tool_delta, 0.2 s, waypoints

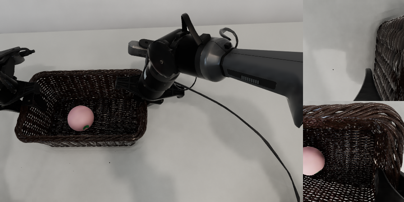R -45 517 300, -29 95 12, 96 29 -1, 13. L -315 532 299, 27 96 3, 96 -27 1, 44. Camera 606, -4 87 50, 100 5 0

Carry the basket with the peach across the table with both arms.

R498503503498498500487 L501505456501501502540
